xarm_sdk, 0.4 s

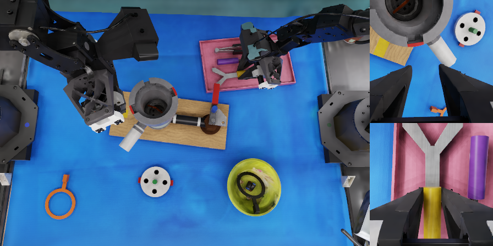R 155 -172 20, -10 48 -87, 98 18 -1, 16. L -1 113 233, -13 -25 -96, -91 -35 21, 25. Camera -129 7 668, 21 -3 -98, 1 -100 3
right.set_servo_cartesian([154.7, -171.5, 19.7, -179.3, -29.3, 99.8])
right.set_gripper_position(201)
left.set_servo_cartesian([-1.1, 113.4, 233.2, 167.7, -10.5, -67.0])
left.set_gripper_position(317)

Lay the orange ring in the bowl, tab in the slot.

right.set_gripper_position(0)
left.set_servo_cartesian([-31.7, 152.1, 234.7, 171.2, -11.1, -86.8])
left.set_gripper_position(312)
